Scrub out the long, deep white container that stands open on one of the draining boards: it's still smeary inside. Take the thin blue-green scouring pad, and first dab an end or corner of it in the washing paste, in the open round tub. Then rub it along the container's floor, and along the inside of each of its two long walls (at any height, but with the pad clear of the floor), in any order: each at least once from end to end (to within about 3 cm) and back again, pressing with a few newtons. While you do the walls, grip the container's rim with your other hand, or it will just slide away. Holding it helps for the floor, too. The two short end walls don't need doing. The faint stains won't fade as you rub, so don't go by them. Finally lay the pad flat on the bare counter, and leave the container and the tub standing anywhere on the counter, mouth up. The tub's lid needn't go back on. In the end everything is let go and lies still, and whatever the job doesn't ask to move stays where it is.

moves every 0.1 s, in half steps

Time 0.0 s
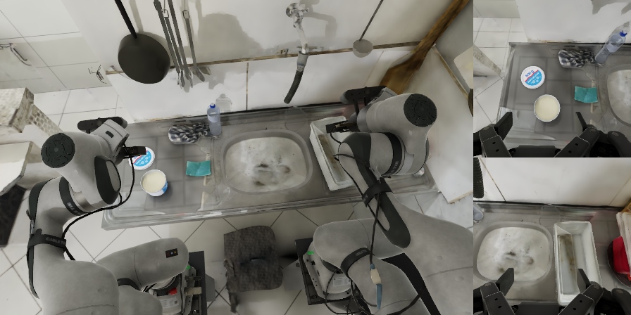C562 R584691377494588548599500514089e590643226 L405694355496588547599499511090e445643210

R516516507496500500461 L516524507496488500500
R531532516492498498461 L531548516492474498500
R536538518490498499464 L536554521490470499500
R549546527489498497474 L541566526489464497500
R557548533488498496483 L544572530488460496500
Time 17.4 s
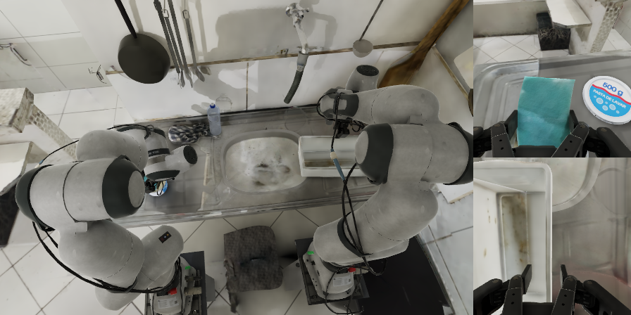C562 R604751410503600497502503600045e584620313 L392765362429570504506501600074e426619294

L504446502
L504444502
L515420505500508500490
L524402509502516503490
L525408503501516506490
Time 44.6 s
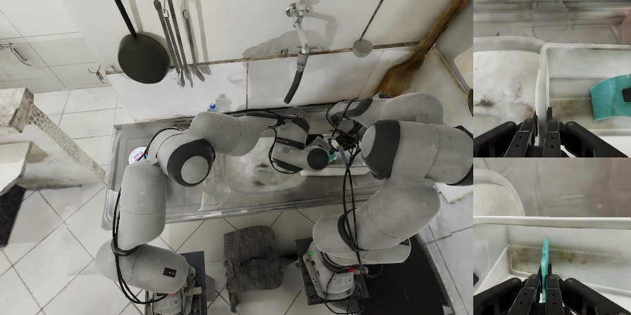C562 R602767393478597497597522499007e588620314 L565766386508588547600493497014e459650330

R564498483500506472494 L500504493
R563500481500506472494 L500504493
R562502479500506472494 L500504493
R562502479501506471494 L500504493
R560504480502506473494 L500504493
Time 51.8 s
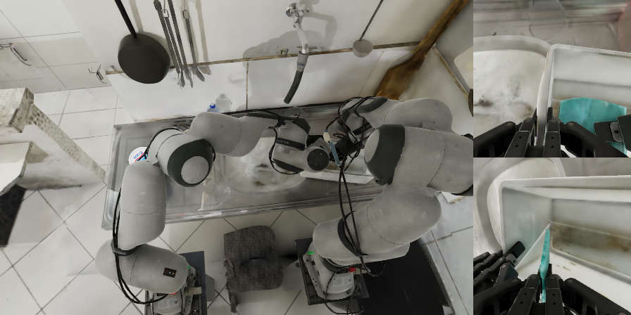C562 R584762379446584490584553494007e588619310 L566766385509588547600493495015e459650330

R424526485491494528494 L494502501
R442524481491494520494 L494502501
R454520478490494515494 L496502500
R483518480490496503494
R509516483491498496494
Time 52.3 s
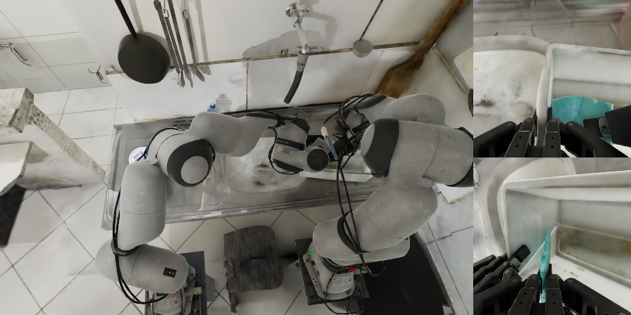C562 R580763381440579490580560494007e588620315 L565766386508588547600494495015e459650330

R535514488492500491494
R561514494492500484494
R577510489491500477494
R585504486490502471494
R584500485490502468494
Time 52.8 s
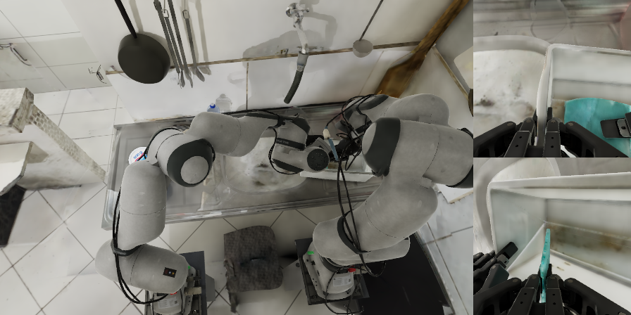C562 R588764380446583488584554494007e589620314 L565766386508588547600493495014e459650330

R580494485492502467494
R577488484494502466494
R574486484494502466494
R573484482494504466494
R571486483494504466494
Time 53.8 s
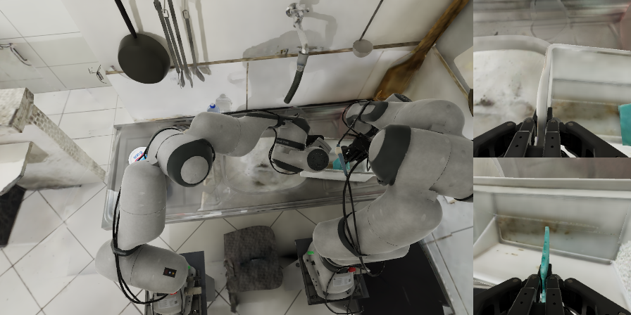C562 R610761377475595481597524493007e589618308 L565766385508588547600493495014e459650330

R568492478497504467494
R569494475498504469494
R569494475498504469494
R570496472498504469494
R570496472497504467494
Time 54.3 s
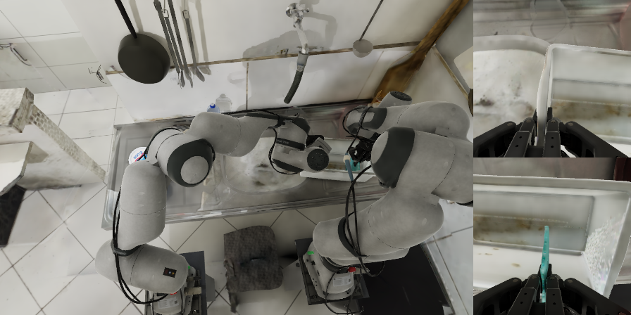C562 R622760375493597479600505493007e590618306 L565766385508588547600493495014e459650330

R569498471497504467494
R569500468495504468494
R569500468496504470494
R570502465496504470494
R573504466496502470494
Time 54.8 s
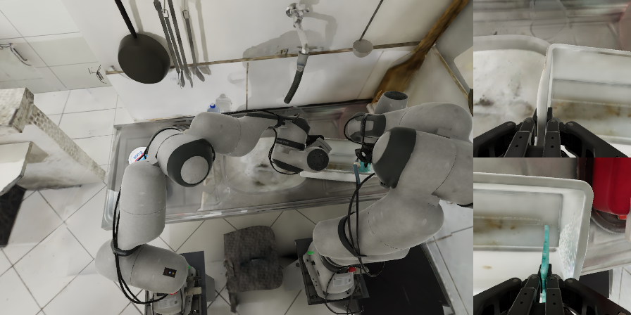C562 R633759373510597476599488492007e590618305 L566766385509588547600493495014e459650330

R574504467496502470494 L497502502
R555506472497504479494 L497502502
R538508475498504485494 L497502502
R521508508499500491494 L495502503
R513508537499498491494 L495502503
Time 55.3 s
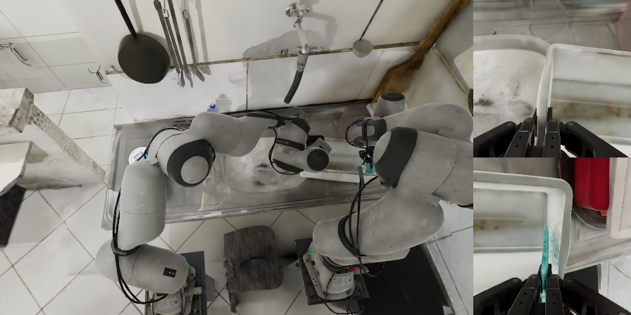C562 R638759372517595475598480492007e590618306 L566766385509588547600493495015e459650330

R509508550500496493494 L495502503
R501508576500494493494 L495502503
R494506587500494496494 L495502503
R491506590501494497494 L495502503
R494506569 L495502503
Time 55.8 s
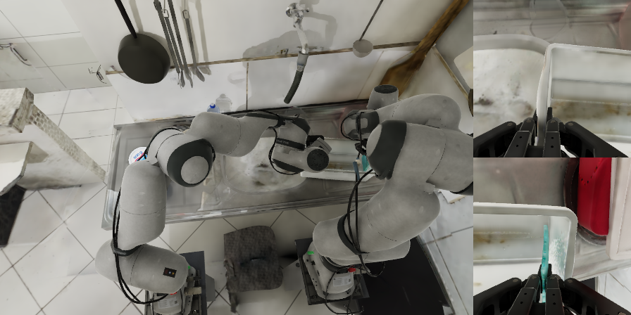C562 R636759383519595477598479496007e590620312 L566766385509588547600492496014e459650330

R496504556 L495502503
R498502548 L495502503
R498500543 L495502503
R497500541499498498494 L495502503
R498500536 L495502503
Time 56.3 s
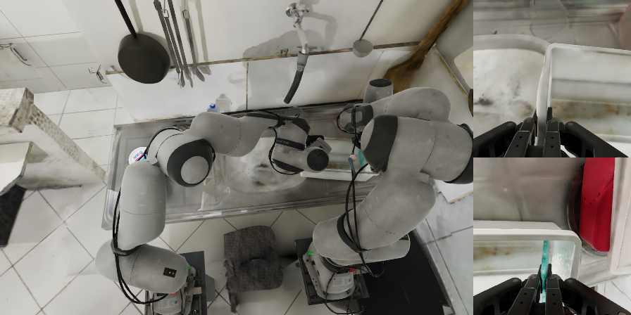C562 R635760390520595477598479497007e589622317 L566766385509588547600492496014e459650330

R499500533497496499494 L495502503
R499500533 L497502502
R498498536 L497502502
R497500537
R498500532
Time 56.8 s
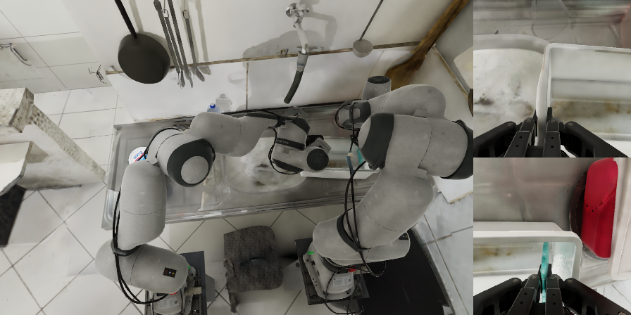C562 R634760392519595476598480498007e589622320 L565766385508588547600492497014e459650330

R499500526
R503498521
R504498519
R503498517
R505498513
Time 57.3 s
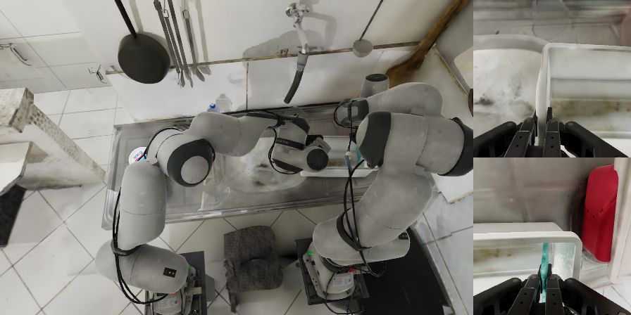C562 R633760395520595476598479499007e588623321 L565766386508588547600492497014e459650330

R506500506
R505500501
R506500499
R503498498
hold
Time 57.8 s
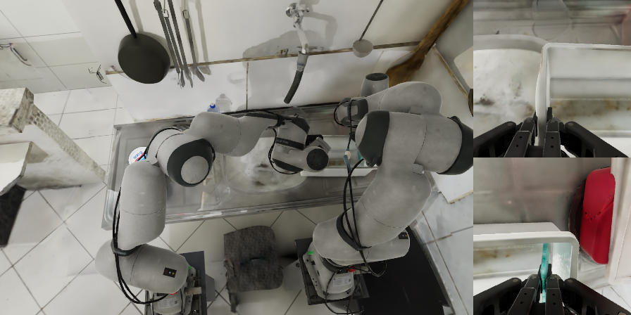C562 R634760396520595476598479498007e588624322 L565766386508588547600492497014e459650330

hold
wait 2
R499494526502494499494
R499488552503490498494
R500484577503486498494
R501482595502484496494
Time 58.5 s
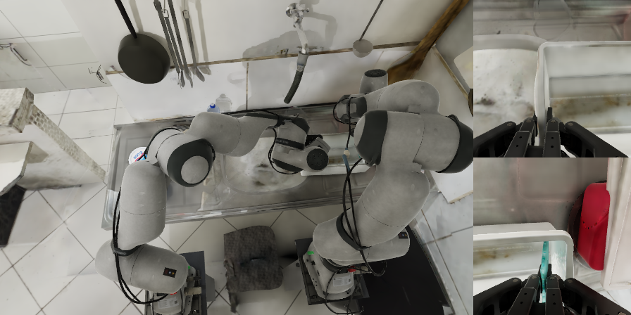C562 R634758400521595478598478501007e588624323 L565766386507588547600493498014e459650330

R503490575501488497494 L505498497
R504496558502492499494 L508498493
R475502540503492505494 L510496489
R445504533504492511494 L510496489
R446504527504492511494 L510496489
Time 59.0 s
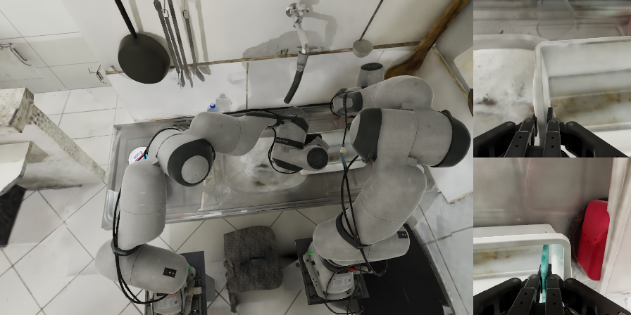C562 R631757407522595479598480508007e587626327 L564767387506588547600493500015e459651330

R434504523504494514494 L512494488502506499490
R430502516505496516494 L514494489502506499490
R424500513504498519494 L514494489502506499490
R419498509504498519494 L514494489502508499490
R417494505505498520494 L516494488502508499490
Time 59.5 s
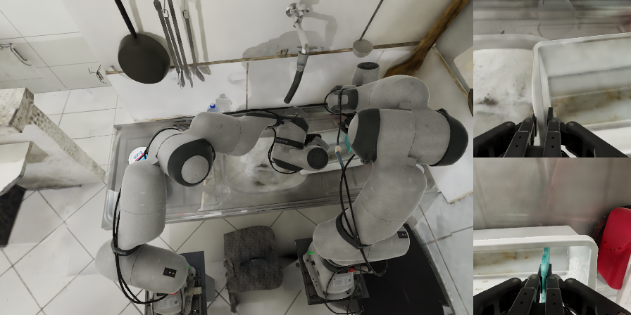C562 R621758409514597479599488508007e586626327 L563767387505588547600494500016e459651330

R414492500505496520494 L516492488502508499490
R413492499505496520494 L517492490501508497490
R411490495505498520494 L517492490501508497490
R412490492505498520494 L519492489501506497490
R412492492506498522494 L519492489501506497490
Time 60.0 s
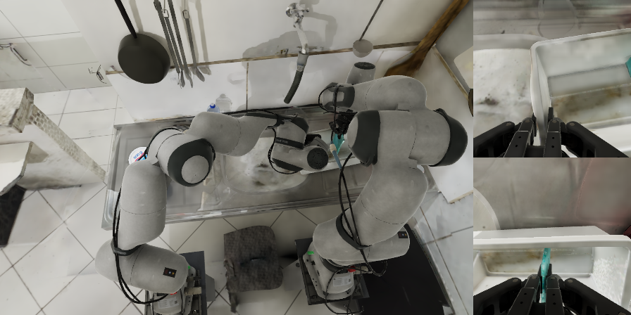C562 R609759409503598480600499509007e585625326 L563767387505588547600495500017e459651330

R413492491506498522494 L519490489501506497490
R414492493507498519494 L519490489501506497490
R414494493507498519494 L520490490501506497490
R414494496507500519494 L520490490501506497490
R414494496508500521494 L520490490500504496490
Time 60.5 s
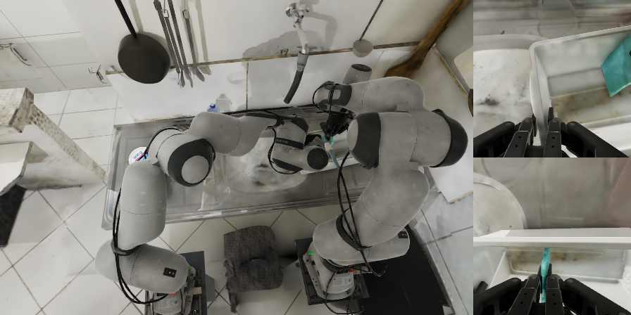C562 R598759407493598480599509509007e584624324 L563767387505588547600495499017e459651330

R416494496508500521494 L520490490501504495490
R415494498510500520494 L520490490501504495490
R416494499509500518494 L520490490501504495490
R416494499509500518494 L520490490501504495490
R415494502509500518494 L520490490501504495490
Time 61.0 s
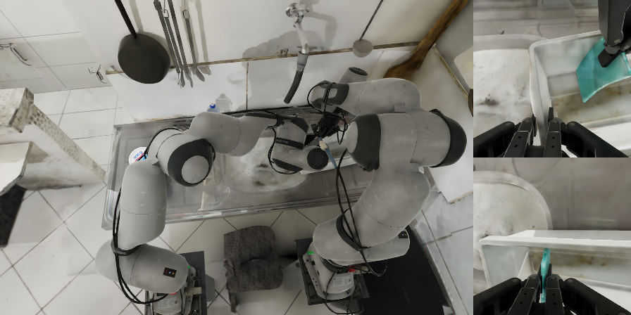C562 R585760405482596480598520509007e583624324 L563767387505588547600495499018e459651330

R414494505510500520494 L520490490501504495490
R413494506511502519494 L520490490501504495490
R412492508511502519494 L520490490501504495490
R411492511511502519494 L520490490501504495490
R432490515512502512494 L520490490501504495490
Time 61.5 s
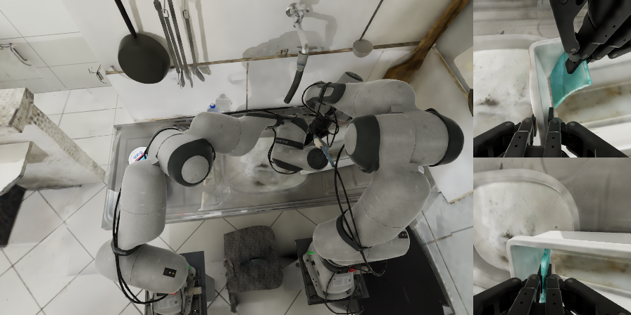C562 R572762403471594480595531509007e582624323 L563767387505588547600495499018e459651330

R453488519511502507494 L520490490501504495490
R493486523513506502494 L520490490501504495490
R524484525512508497494 L520490490501504495490
R534482526512510497494 L520490490501504495490
R559482528514510492494 L519490489
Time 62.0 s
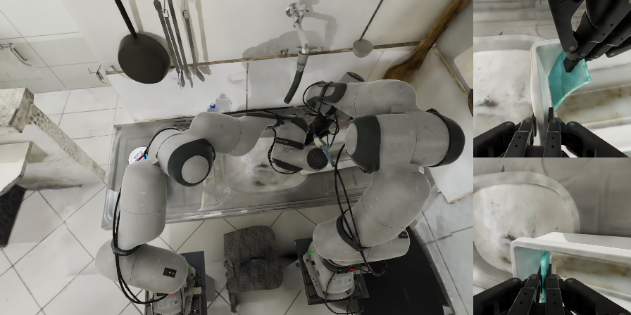C562 R573761404470594481594532508007e582624323 L563767387505588547600495497017e459651330

R580482529513512490494 L515492491
R577484528512510488494 L512494488500500496485
R583484530511508484494 L509496488498498497486
R584482531514504480494 L505498485498498497487
R589480533514504477494 L502500487499496498487
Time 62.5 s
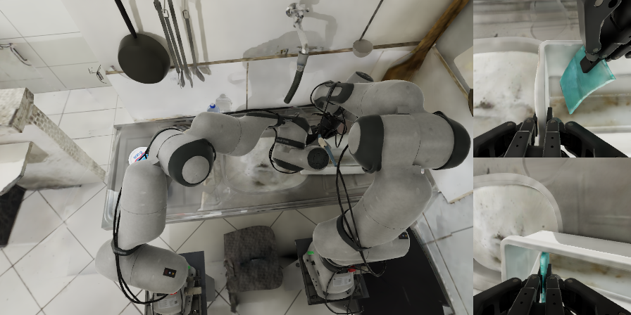C562 R583761403473595483596528506007e584623322 L565766387508588547600494495014e460651330

R595480534513504476494 L498500489
R598478535514506473494 L496500489
R599478536514508473494 L494500490
R594478537514508473494 L494500490
R592480536515508475494 L494500490
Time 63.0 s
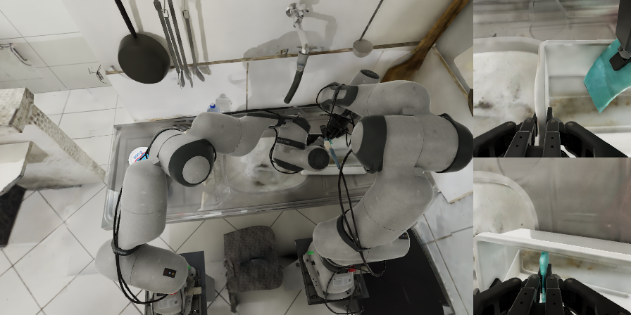C562 R595760404484597484598518507006e585623321 L566766387508588547600494495014e460651330

R592480536513506476494 L492500491
R592480536513506476494 L492500491
R592480536514506473494 L492500491
R592480536514506473494 L492500491
R589480535512504474494 L492500491
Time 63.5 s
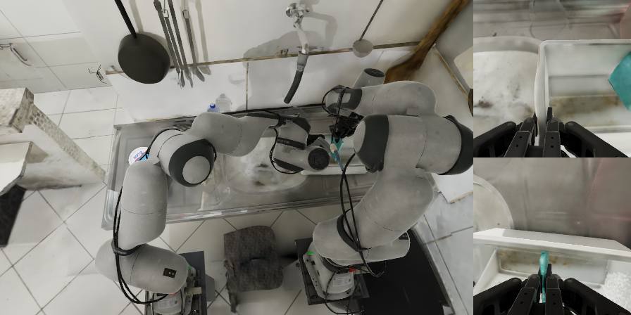C562 R608759404495599485600507507006e586623320 L566766387508588547600493496014e460651330

R588480534513504476494 L493500492
R589482535513504476494 L491500493
R589482535513504476494 L491498493
R588484534513504476494 L491498493
R586486535513504476494 L491498493
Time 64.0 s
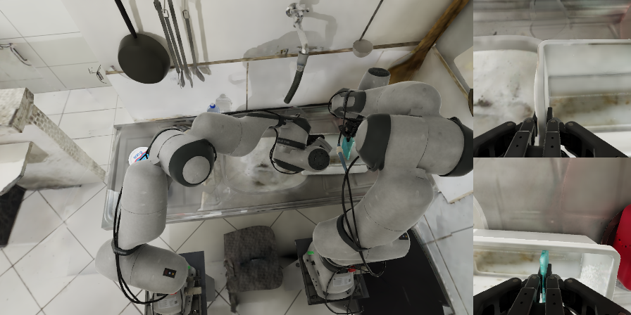C562 R620757405505599487600496507006e587623320 L566766386508588547600493496014e460651330

R583488534512502477494 L491498493
R583490534511502475494 L491498493
R584492536511502475494 L490498495
R584494536511502475494 L491498496
R584498536510502478494 L491498496
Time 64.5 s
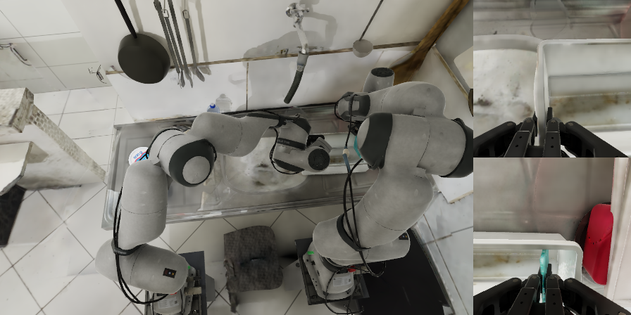C562 R632756406516598489599485507006e588623320 L566766386508588547600493497014e460651330

R584498536510502478494 L491498496
R564500534510502482494 L491498496
R545500532508502486494 L491498496
R513504511507504491494 L491498496
R501508495505508492494 L490498499
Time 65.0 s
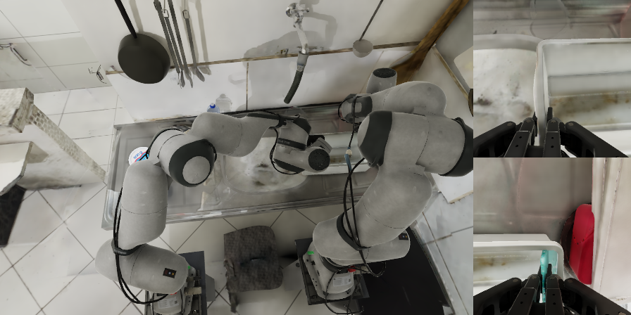C562 R638756406521597489598480506007e589623322 L566767386508588547600492497015e460651330

R493510481503510493494 L490498499
R493510481502508496494 L490498499
R486510473502506496494 L490498499
R483510471502506499494 L489498502
R480508467502506499494 L490498503
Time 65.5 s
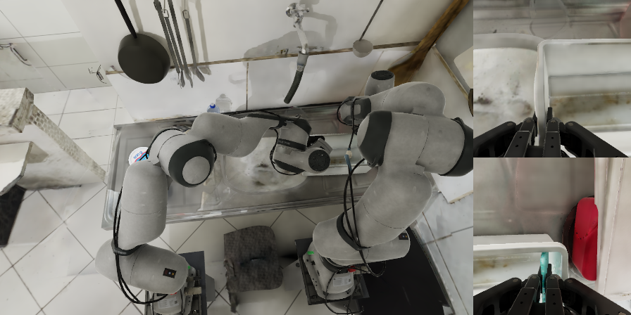C562 R637758404521597487598479502006e589623322 L566767385508588547600493496014e460651330

R479504468 L489498504
R480500470 L490498506
R480498470502504499494 L491498508
R479498468502506499494 L492498510
R480500467502506499494 L492498510
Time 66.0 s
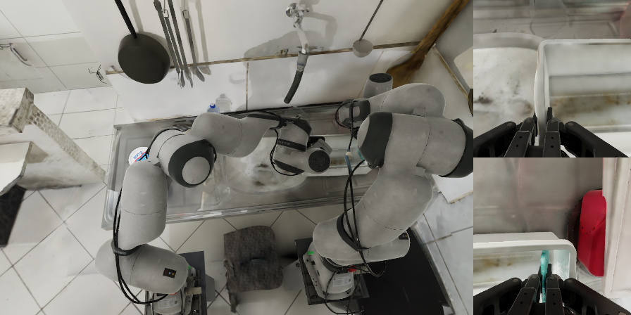C562 R635759401520597486598480501006e588623321 L566767384508588547600493496014e460651330

R483498471 L492498510
R487498475 L492498510
R489496478 L492498510
R491494482 L492496510
R491494482 L492496510
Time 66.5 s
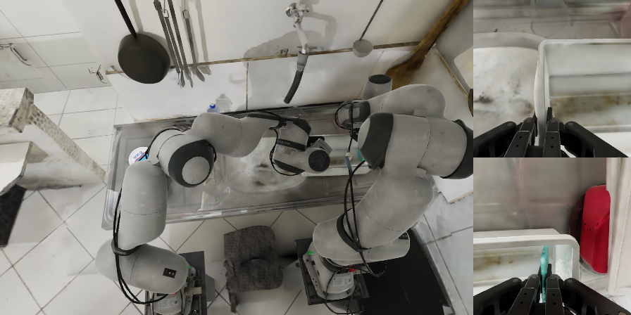C562 R634759400519597486598480499006e588622320 L566767384508588546600493497014e460651330

R492496484 L493496509
R492496486 L495496508
R492496491 L499496505
R495498496 L500496504
L501496502
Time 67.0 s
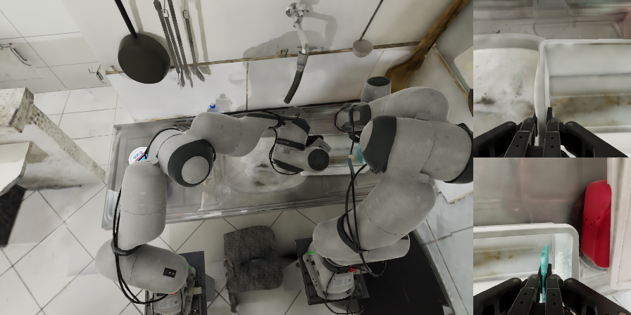C562 R632758397520597487598479499006e588621317 L565767385507588547600494497014e460651330

L503496501
R504502502 L503496501
R504502502 L503498501
R504502502 L503498501
R504502502 L503498501
R504502502 L503498501
R504502502 L503498501
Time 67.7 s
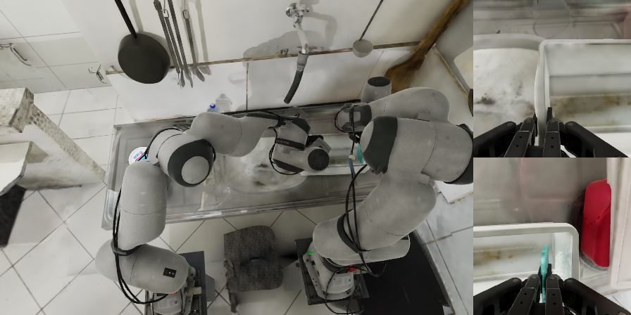C562 R632758397520597487598480498006e588621316 L565767385507588547600494497014e460651330

R502502503 L503498501
R502502503 L503498501
R502502503 L503498501
R499472503500498504494 L503498501502500499537
R497442502503498510494 L503498501502500499537
R492416498504498514494 L503498501502500499535
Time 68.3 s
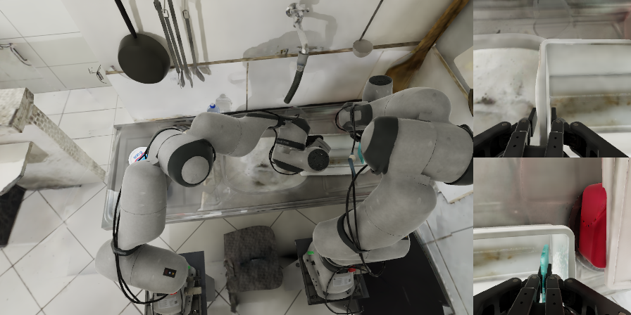C562 R633756398520597488598480498006e589621315 L564767385507588547600494497030e460651330

R485394490504498519494 L504496500502500499526
R477384486503498521494 L505494501501500497516
R474384483503498524494 L505494501501500497506
R468388489504498526494 L505496501
R464392494504498526494 L506498499
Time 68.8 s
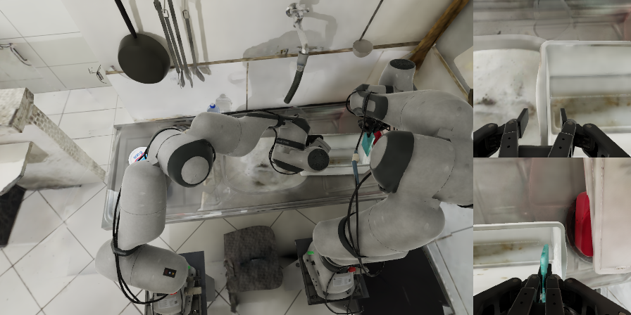C562 R632739399512599492599488497006e589617304 L564766386507588547600494497050e460650330

R462398499504498526494 L506500499
R451416520506498529494 L504482495
R440436540508498533494 L503464493
R435452555508498533494 L500450493
R431472567509498530494 L496442489
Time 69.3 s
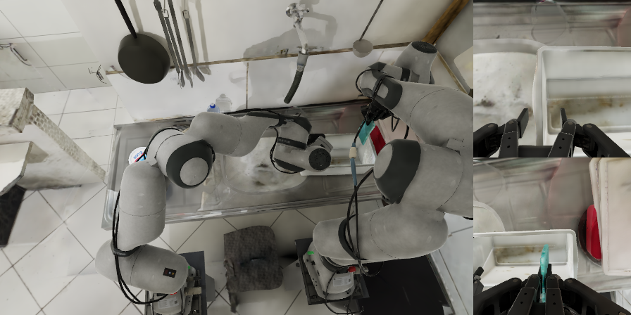C562 R626724403498600498600502495006e589616298 L566763386508587548600493497050e460649329

R430488577508498528494 L487440487
R429502584508498528494 L481442484
R430508589508498528494 L473444481494500506500
R433510591508498528494 L468448477495502508500
R435510595508500525494 L464450475495502510500
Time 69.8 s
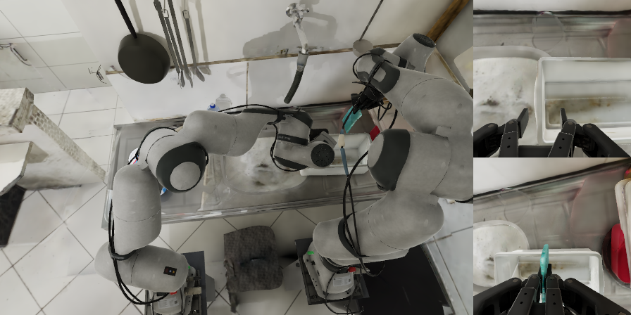C562 R614723418482598506598518494006e588618307 L566751384509587549600491497050e456642324

R436516596509500527494 L456456470496500512500
R436520596510500529494 L450460467496500512500
R438526595513500530494 L446464465496500512500
R444542589512500532494 L441468460496500512500
R450556584512500535494 L436470459497500514500e475450447
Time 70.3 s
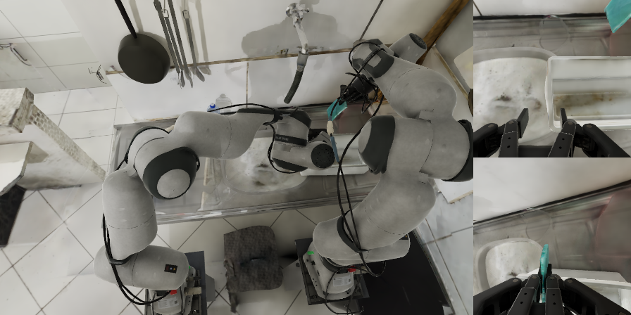C562 R603728432466593512593535493006e588622319 L561744379506587549600494497050e453636318

R458564574512500535494 L439472460497500514500e477452446
R470576560510500536494 L450478471496500512500
R478584548508500537494 L464484479496502509500
R481586539508498537494 L475492489495502508500
R484588531506496538494 L483498491494502506500
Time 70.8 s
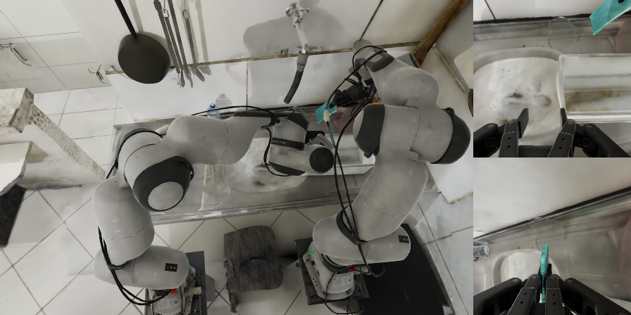C562 R600744439449584517584553492006e591630332 L555741375503587549600498498050e451630312

R482588525506496538494 L487502494493502504500
R482580525507496535494 L489502493493502504500
R482580525507496535494 L491500496495500503500
R482574525506496534494 L493500497
R482558525506496529494
